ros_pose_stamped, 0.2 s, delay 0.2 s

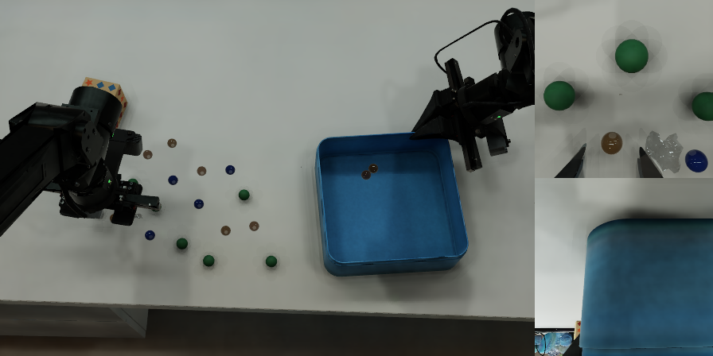R 458 -193 56, -5 66 -75, -100 -7 1, 3. L 339 247 24, -2 0 -100, -17 -99 0, 32. Camera 26 0 872, 40 3 -91, 2 -100 -2
right_pose: {position: {x: 0.4584, y: -0.1929, z: 0.0556}, orientation: {x: -0.683, y: 0.639, z: 0.262, w: 0.238}}
right_gripper: {position: 0.0027}
left_pose: {position: {x: 0.3392, y: 0.2471, z: 0.0245}, orientation: {x: -0.996, y: 0.085, z: 0.012, w: 0.001}}
left_gripper: {position: 0.0316}

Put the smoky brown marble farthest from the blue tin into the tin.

right_pose: {position: {x: 0.4585, y: -0.1929, z: 0.0556}, orientation: {x: -0.683, y: 0.639, z: 0.262, w: 0.238}}
right_gripper: {position: 0.0002}
left_pose: {position: {x: 0.3401, y: 0.2471, z: 0.0148}, orientation: {x: -0.996, y: 0.084, z: 0.008, w: 0.001}}
left_gripper: {position: 0.0323}
